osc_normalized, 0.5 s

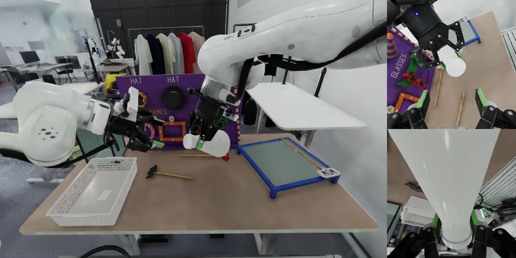R 434 -6 224, -18 36 -92, -86 -51 -3, 47. L 405 97 279, 32 -80 -51, -90 -9 -43, 76. Camera -74 -17 558, 88 2 -48, 1 -100 -4

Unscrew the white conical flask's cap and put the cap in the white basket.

[0.017, -0.027, 0.014, 0.049, 0.074, -0.151, 0.84, 0.010, -0.156, -0.023, -0.004, -0.002, 0.014, -0.86]
